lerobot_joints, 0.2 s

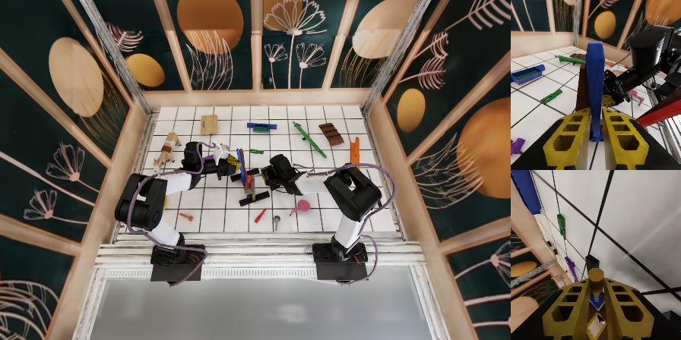R joints 41 101 44 14 -2 104, 329 -28 41, 54 49 -69, -67 -25 -70, 16. L joints -14 92 37 27 56 9, 322 80 145, 27 -93 -25, -91 -33 24, 11. Camera -182 3 951, 51 1 -86, -1 -100 -1
{"right_j1.pos": 40.6, "right_j2.pos": 101.0, "right_j3.pos": 44.0, "right_j4.pos": 13.8, "right_j5.pos": -2.1, "right_j6.pos": 103.8, "right_grip.pos": 17, "left_j1.pos": -14.1, "left_j2.pos": 92.0, "left_j3.pos": 37.3, "left_j4.pos": 27.4, "left_j5.pos": 56.4, "left_j6.pos": 8.7, "left_grip.pos": 12}

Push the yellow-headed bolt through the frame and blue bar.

{"right_j1.pos": 40.5, "right_j2.pos": 101.6, "right_j3.pos": 44.4, "right_j4.pos": 14.2, "right_j5.pos": -3.1, "right_j6.pos": 103.4, "right_grip.pos": 0, "left_j1.pos": -14.1, "left_j2.pos": 92.0, "left_j3.pos": 37.3, "left_j4.pos": 27.4, "left_j5.pos": 56.4, "left_j6.pos": 8.7, "left_grip.pos": 0}
